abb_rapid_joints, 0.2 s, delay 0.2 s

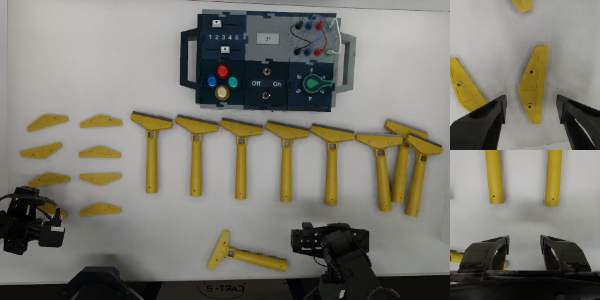R joints 21 -8 58 -1 42 -157, 192 -214 113, -1 0 -100, -2 -100 0, 44. L joints 39 17 50 0 22 142, 209 458 33, 1 1 -100, -96 28 -1, 51. Camera 431 -9 875, -8 1 -100, 0 -100 -1
T_ROB_R: MoveAbsJ [20.9,-8.5,57.9,-1.2,41.5,-156.8], vmax, fine, tool0;
T_ROB_R: g_MoveTo 43.8;
T_ROB_L: MoveAbsJ [38.7,16.8,50.3,0.2,21.6,142.5], vmax, fine, tool0;
T_ROB_L: g_MoveTo 51.0;

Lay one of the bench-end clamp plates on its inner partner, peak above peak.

T_ROB_R: g_MoveTo 44.3;
T_ROB_L: MoveAbsJ [38.8,17.2,50.3,0.3,21.6,142.3], vmax, fine, tool0;
T_ROB_L: g_MoveTo 52.4;
